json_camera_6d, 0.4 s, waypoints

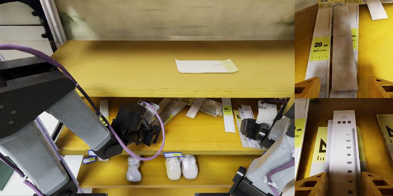R 392 102 647, 18 -9 98, 98 13 -17, 34. L 19 101 635, 51 -7 86, 81 38 -45, 51. Camera 526, -1 -76 -65
{"right": {"position": [0.392, 0.102, 0.647], "rotation": [0.115, -0.987, -0.108, 0.976, 0.132, -0.171], "gripper": 0.034}, "left": {"position": [0.019, 0.101, 0.635], "rotation": [0.299, -0.921, -0.251, 0.806, 0.385, -0.450], "gripper": 0.051}}

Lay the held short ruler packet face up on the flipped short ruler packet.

{"right": {"position": [0.385, 0.106, 0.648], "rotation": [0.115, -0.988, -0.104, 0.982, 0.129, -0.140], "gripper": 0.024}, "left": {"position": [0.019, 0.101, 0.635], "rotation": [0.299, -0.921, -0.251, 0.807, 0.384, -0.449], "gripper": 0.050}}
